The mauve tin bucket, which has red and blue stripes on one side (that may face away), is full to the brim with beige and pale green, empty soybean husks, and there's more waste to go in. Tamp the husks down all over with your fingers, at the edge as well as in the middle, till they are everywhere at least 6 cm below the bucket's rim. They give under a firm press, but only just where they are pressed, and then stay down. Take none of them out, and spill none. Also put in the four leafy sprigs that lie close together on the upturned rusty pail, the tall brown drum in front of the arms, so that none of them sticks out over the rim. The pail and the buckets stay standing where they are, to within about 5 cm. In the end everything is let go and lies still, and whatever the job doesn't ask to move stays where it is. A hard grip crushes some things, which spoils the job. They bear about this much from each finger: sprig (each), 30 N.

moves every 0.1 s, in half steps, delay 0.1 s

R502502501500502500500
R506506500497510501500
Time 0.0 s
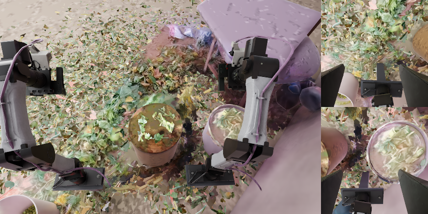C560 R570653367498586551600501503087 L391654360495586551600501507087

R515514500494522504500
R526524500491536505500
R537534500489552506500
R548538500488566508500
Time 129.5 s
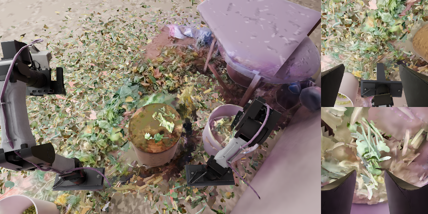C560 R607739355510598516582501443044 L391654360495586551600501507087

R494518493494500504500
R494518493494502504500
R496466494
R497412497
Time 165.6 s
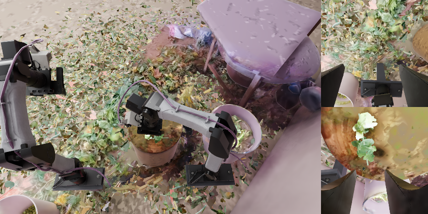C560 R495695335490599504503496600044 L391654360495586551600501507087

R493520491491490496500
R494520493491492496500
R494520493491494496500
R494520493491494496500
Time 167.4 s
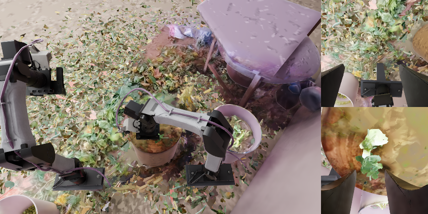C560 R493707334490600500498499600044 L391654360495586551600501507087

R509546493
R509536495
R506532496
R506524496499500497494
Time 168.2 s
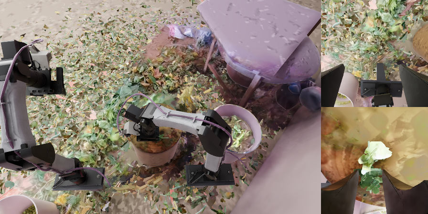C560 R493712333491600500497500600031 L391654360495586551600501507087

R510514498499500497489
R510516498499500497489
R510514498500500496489
R512514496500500496490
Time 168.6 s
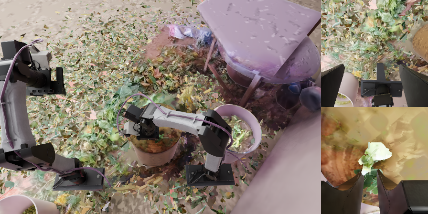C560 R493712334490600500497499600016 L391654360495586551600501507087

R512514496500500496492
R512514496500500496493
R512514496500500496495
R512514496500500496495
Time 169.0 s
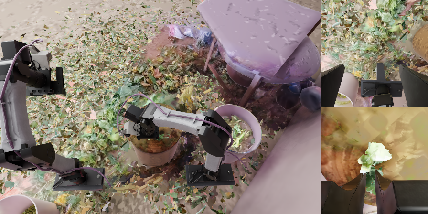C560 R493712334490600500497499600013 L391654360495586551600501507087

R512490496498500495504
R512466496
R508426497
R491388507504500506500
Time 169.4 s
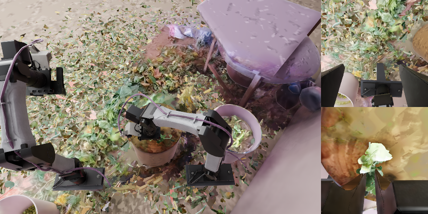C560 R497709332496600497497503600013 L391654360495586551600501507087

R482408512506500511500
R483446510506500511500
R493472506505500509500
R496476505504502506500
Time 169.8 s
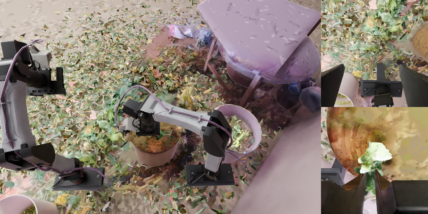C560 R495700333494600498497502600013 L391654360495586551600501507087

R496476505504500506500
R496476505504500506500
R496478505504500506500
R497482503504500506500
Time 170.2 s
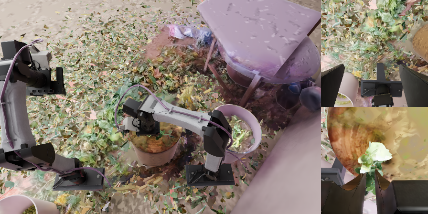C560 R494699333493600499497501600013 L391654360495586551600501507087

R499486502
R499492502
hold
hold
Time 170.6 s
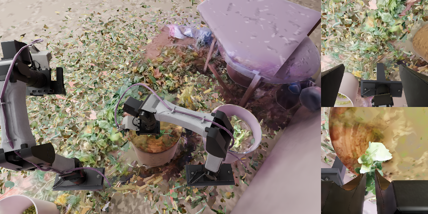C560 R494697333491600500497500600013 L391654360495586551600501507087

hold
R504502506501504498500
R510502517500510500500
R522506535500522500500
R538508555500536500500
R555510570500550500500
R569514578502562501500
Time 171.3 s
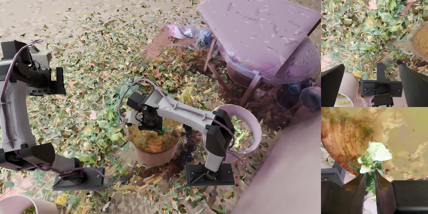C560 R499697341491600501511500599013 L391654360495586551600501507087

R586520585502572501500
R604524584500580500500
R622528583498586499500
R635528577498592499500
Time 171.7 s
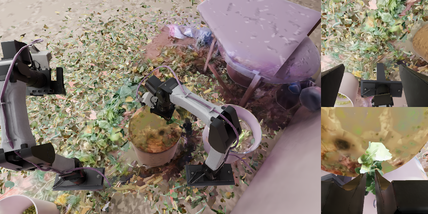C560 R513699356489599507549499587013 L391654360495586551600501507087

R645528568500596500500
R654528557500600500500
R660528542500600500500
R664530527500602500500
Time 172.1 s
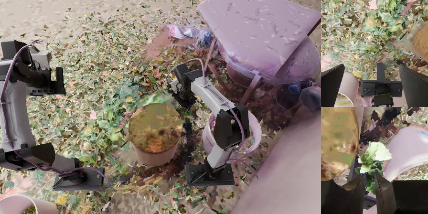C560 R538701369493599513586500550013 L391654360495586551600501507087

R662530511500600500500
R658528496500598500500
R649528484502594501500
R639528473502588501500
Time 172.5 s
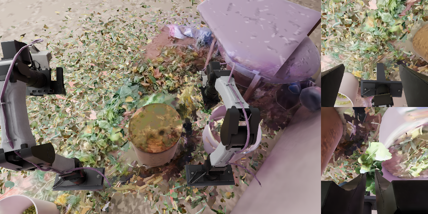C560 R566704371500598518600500499013 L391654360495586551600501507087

R626526463499582502500
R610526459499574502500
R593524458500564500500
R573522459500554500500
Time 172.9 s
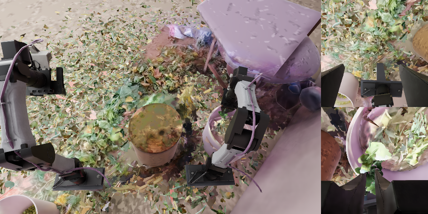C560 R585706367507598518592501460013 L391654360495586551600501507087

R553520466500544500500
R535520473497530501500
R517518481496520500500
R508518486496512500500
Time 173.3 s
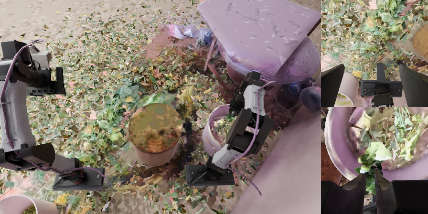C560 R592706364509598518584502446013 L391654360495586551600501507087

R503518486496508500500
R503518486496508500500
R503518486496508500500
R503518486496508500500
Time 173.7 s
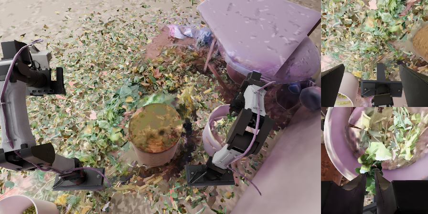C560 R592706364510598518583502445013 L391654360495586551600501507087

R505514489496506500500
R502508494
R503504499
R501504498
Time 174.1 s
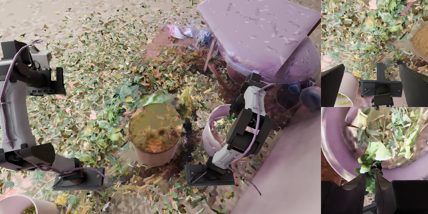C560 R592708363510598516582501443013 L391654360495586551600501507087

R500504500
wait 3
R500532500
R499562502
R498584495
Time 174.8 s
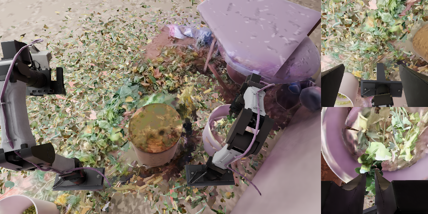C560 R593711364511598519582502443013 L391654360495586551600501507087

R496590490494500504500
R495590491
R495588491
R495566491
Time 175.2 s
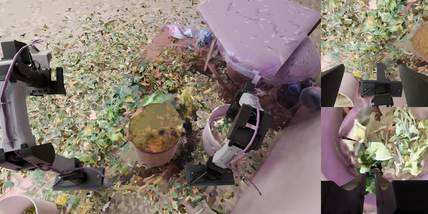C560 R593726364511598519582501443013 L391654360495586551600501507087

R495566491495500502500
R497570497
R495566491
R493554486492500503500
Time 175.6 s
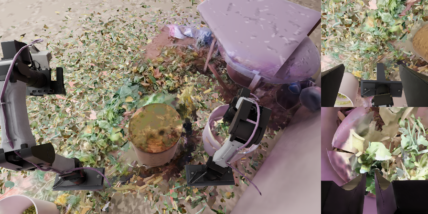C560 R593738363511598518582501442013 L391654360495586551600501507087

R496528494495500502532
R497514497497498501532
R497506497497498501520
R497506497
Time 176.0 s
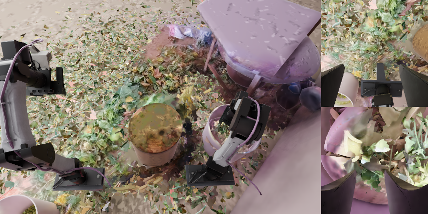C560 R593740363511598517582501442044 L391654360495586551600501507087

R497506497
R497506497
R497458497
R497410497
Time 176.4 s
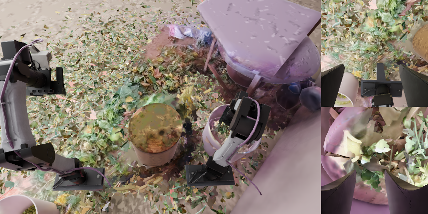C560 R592741361510599514582500442044 L391654360495586551600501507087

R504364510505498498500
R516334539518498492500
R517330537519498491540
R511338526516500493540
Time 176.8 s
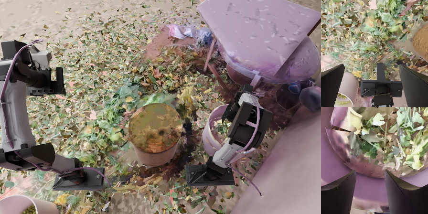C560 R592719360508599511582500442062 L391654360495586551600501507087

R509344521513500495525
R507346520513498495500
R508390518514498493500
R506436518514498493500
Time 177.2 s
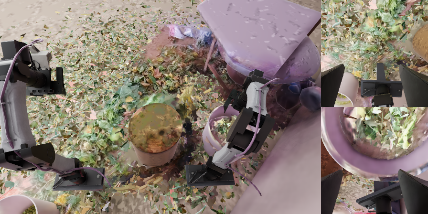C560 R592698362509599513582500442087 L391654360495586551600501507087

R501468507510498498500
R500474504507500499500
R500474504507498499500
R500474504507498499500
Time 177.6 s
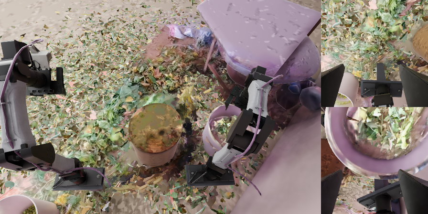C560 R592697362509599513582500442087 L391654360495586551600501507087

R500478504508498497500
R498484504505500498500
R499490502
hold
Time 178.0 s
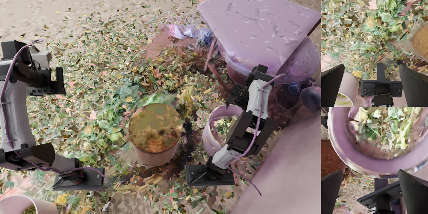C560 R593694362511598516582501442087 L391654360495586551600501507087

hold
hold
hold
hold
